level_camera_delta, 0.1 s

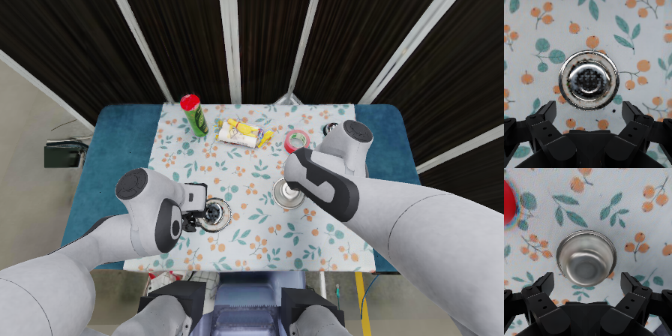R 184 736 218, -16 98 -8, 40 0 -92, 85. L -165 737 122, 20 98 0, 1 0 -100, 85. Camera 846, 1 94 35, 100 -2 0

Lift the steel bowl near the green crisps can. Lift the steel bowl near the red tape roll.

R497506504499498501500 L503506501500500499500
